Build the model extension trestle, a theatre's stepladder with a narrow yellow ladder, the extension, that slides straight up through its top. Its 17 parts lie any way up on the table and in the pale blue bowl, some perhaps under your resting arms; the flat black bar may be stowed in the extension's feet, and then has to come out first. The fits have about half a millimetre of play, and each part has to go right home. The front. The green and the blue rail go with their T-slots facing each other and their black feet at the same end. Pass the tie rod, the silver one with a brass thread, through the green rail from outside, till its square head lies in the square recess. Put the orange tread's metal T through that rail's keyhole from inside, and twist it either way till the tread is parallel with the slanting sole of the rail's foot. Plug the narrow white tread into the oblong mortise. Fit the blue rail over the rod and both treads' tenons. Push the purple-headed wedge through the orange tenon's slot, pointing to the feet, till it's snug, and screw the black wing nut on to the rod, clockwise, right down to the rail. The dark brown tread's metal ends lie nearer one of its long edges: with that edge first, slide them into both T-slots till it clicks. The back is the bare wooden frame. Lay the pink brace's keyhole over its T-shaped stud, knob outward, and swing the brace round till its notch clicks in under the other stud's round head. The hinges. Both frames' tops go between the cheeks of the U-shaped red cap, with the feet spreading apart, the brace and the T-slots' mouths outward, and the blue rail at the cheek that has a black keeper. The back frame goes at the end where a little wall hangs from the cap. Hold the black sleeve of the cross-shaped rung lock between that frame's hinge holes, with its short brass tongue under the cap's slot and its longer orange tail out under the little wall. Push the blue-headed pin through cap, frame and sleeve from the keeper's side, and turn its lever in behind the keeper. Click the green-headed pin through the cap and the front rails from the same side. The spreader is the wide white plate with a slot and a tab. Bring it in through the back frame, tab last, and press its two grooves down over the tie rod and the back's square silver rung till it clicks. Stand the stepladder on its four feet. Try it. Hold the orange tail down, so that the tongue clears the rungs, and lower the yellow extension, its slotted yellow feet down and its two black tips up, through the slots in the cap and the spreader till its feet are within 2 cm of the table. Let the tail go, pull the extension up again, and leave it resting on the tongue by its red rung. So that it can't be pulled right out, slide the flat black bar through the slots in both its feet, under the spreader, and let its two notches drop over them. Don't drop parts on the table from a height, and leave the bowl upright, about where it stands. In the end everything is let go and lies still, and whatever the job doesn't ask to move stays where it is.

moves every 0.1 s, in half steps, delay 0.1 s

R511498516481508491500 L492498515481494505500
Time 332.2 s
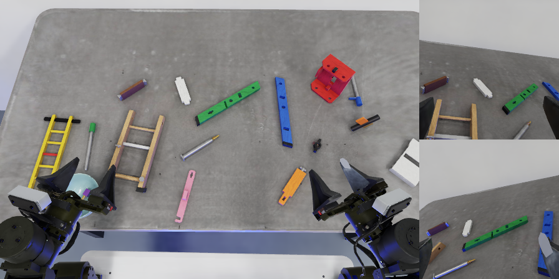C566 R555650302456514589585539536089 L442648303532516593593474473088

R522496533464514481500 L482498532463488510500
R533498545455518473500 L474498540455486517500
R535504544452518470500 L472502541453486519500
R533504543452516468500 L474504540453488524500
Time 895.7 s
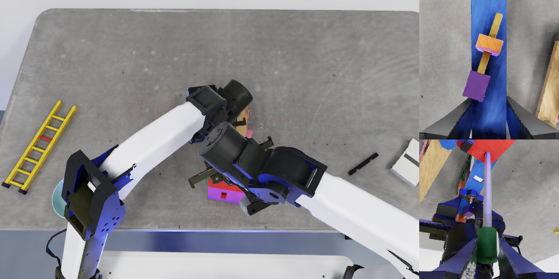C566 R502648310474583549411499454016 L498683336494595530599503513026

L510500499500506494490
L510500499499506496490
L510500499
L510500499500504500490
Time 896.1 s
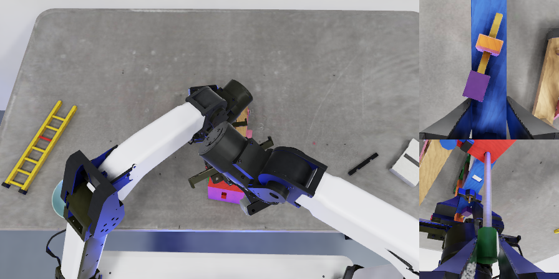C566 R502648310474583550411500454016 L499683336496595530600501510026

L510500499500504500490
L508500500
L506500500
L504500501
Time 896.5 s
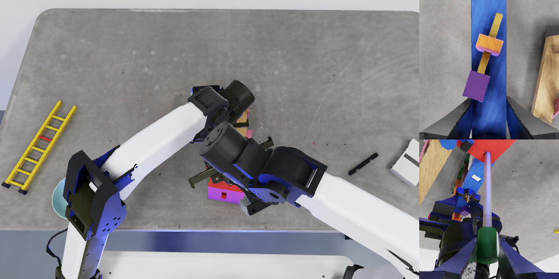C566 R502648310474583550411500454016 L499683336495595531600502508026

L504500501
L504500499
L504500501
L506500500
L506500500
L504500499
L504500501
L504500501
L504500501
L504500499
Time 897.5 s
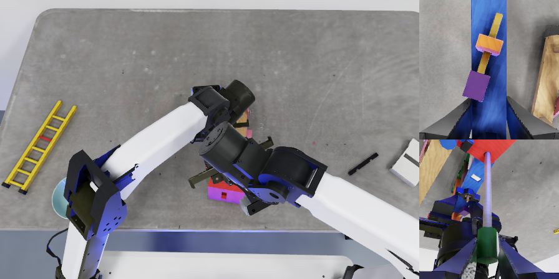C566 R502648310474583549412500453016 L499683336495595531600502508026

L504500501
L504500501
L504500501
L504500501
L504500501
L504500499
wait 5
L502500501501500496490
L503500503
L503500503
L503498503501500496490
L503500503
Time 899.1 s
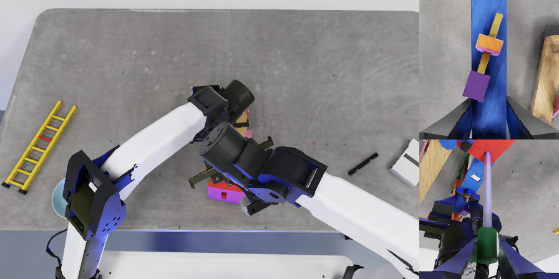C566 R502648310474583549412500453016 L499683336496595531600501508026

L503500503
L503500503
L503498503500500500490
L503500503
L503500503
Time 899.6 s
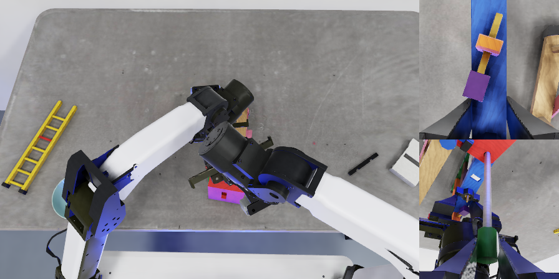C566 R502648310474583550412500453016 L499683336496595530600501508026

L503498503
L503498503501500498490
hold
L503498503
R500504500 L503498503
R500508500 L503498503
R500512500
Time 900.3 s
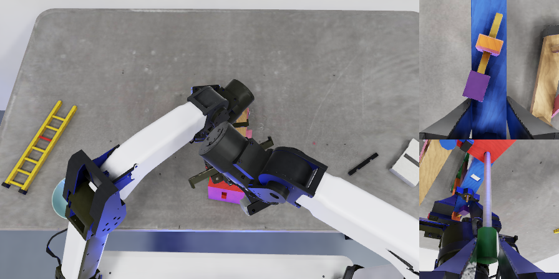C566 R502648310473583550412500453015 L500683336497595530600501508026

R498512501
R498514501
R498518501
R500518500
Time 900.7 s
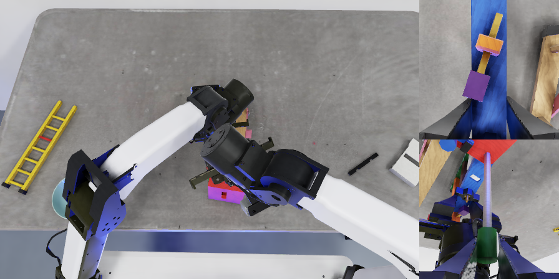C566 R502649310472582551411499453015 L499683336497595530600501508026

R500500500500500500490 L500500500
hold
hold
R500504500
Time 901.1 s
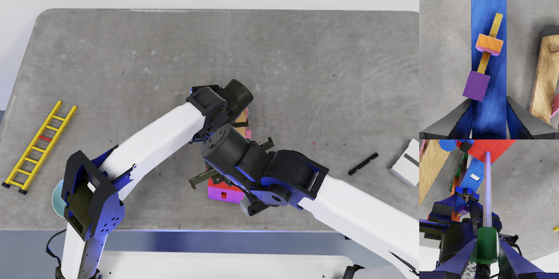C566 R502649310472582551411499453015 L499683336497595531600500508026

R500504500
R502504499
R500504500 L501500502
R500506500 L501500502499500498490
R502508499 L501500504
R500508500
R500510500
R500512500
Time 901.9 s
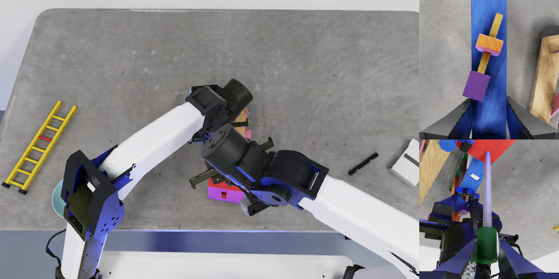C566 R502649310472581551411499454015 L499683337498595530600500508026

R500514500
R499516498
R500520500
R500522500
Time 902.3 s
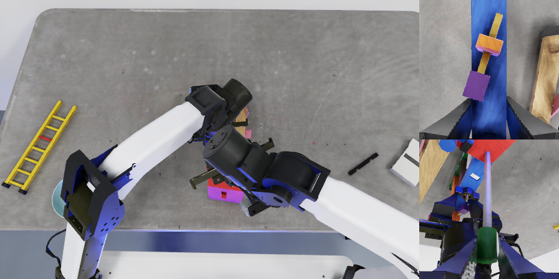C566 R502649310471580552411498454015 L499683337498595530600500508026

R499526498
R501530498
R501532496
R502532493495498495490
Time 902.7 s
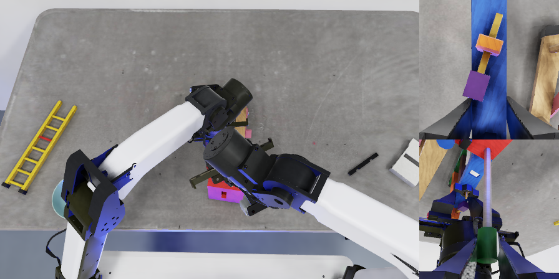C566 R501649311470579554411498454016 L499683337498595530600500508026

R504530491492498494490
R505530488492498492490
R505530488490498493490
R505530488490498493490
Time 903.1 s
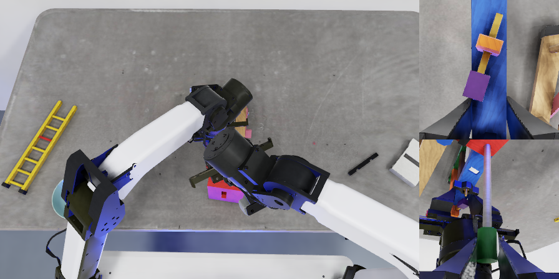C566 R501649312470578555411498454015 L500683337498595530600500508026

R505530488490498493490
R505530488490498493490
R505530488490498493490
R505526488490498493490 L499498498
R507522488490498493490 L498498499
R506518486490498493490
R506512486492498492490 L496500499
R506514486492498494490 L493500498
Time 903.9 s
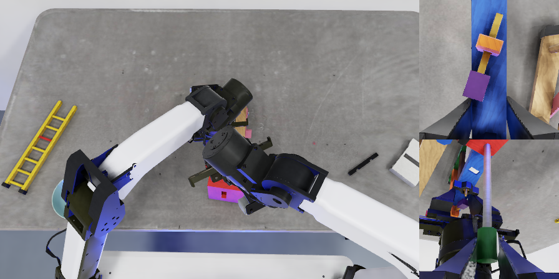C566 R501649312471579554411498454015 L500683337498595530600500508026

R506516486492498494490 L493500498
R507516488492498494490 L493500498
R507516488492498494490 L496500499
R506516486492498494490 L496500499
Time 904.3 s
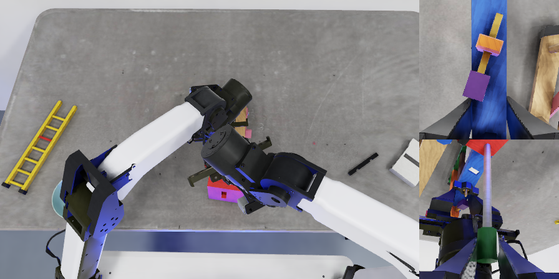C566 R501649312471579554411498454015 L500683337499595530600499508026

R506516486492498494490 L493500498
R507516488492498494490 L493500498
R509516487492498494490 L495500497
R508516485493498496490 L496500499
R508516485493498496490 L493500498
R507516488492498494490 L493500498
R507516488492498494490 L495500497
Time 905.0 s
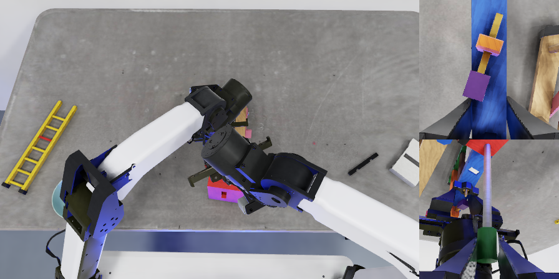C566 R501649312471579554411498454015 L500683337499595530600499508026

R507516488492498494490 L495500497
R506516486492498494490 L494500500
R507516488492498494490 L494500500
R507516488492498494490 L495500497
R506516486493498496490 L495500497
R508516485493498496490 L494500500
R507516488492498494490 L494500500
R507516488492498494490 L495500497
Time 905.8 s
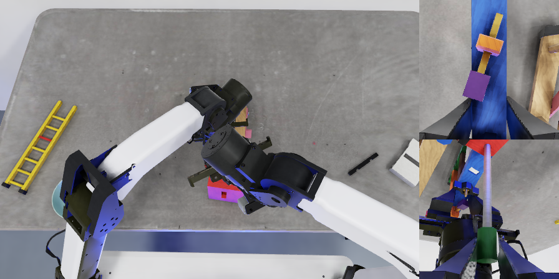C566 R501649312471579554411498454015 L500683337499595530600499508026

R506516486492498494490 L495500497
R507516488493498496490 L493500498
R507516488493498496490 L494500500
R506516486492498494490 L495500497
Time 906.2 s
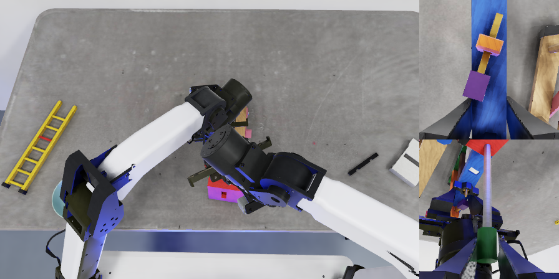C566 R501649312471579554411498454015 L500683337499595530600499508026

R506516486492498494490 L495500497
R506516486492498494490 L493500498
R507516488493498496490 L494500500
R507516488493498496490 L493500498
R506516486492498494490 L495500497
R506516486492498494490 L495500497
R507516488492498494490 L493500498
R507516488493498496490 L493500498
R507516488493498496490 L493500498
R508520485496498493490 L493500498
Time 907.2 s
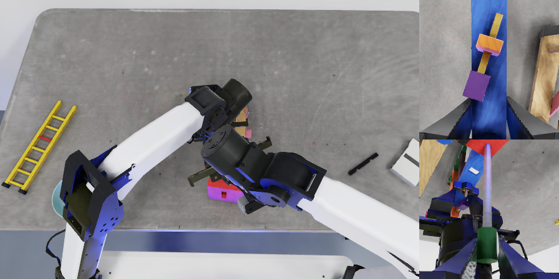C566 R501649312471579554411498454015 L500683337499595531600499508026

R508522483500498492490 L491500496
R508522485499498490490 L492500494
R509520489497500490490 L492500492
R510520491495500491490 L492502494
